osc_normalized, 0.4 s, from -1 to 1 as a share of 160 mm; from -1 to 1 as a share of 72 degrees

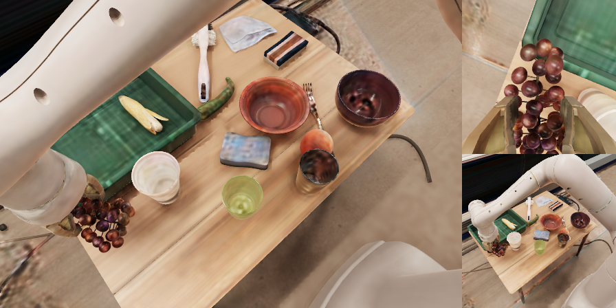R 570 354 131, 0 0 -100, 36 -93 0, 70. Camera 297 271 618, 33 -31 -89, -69 -72 -1

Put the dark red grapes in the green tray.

[0.335, -0.084, 0.020, 0.003, 0.004, -0.066, 0.64]
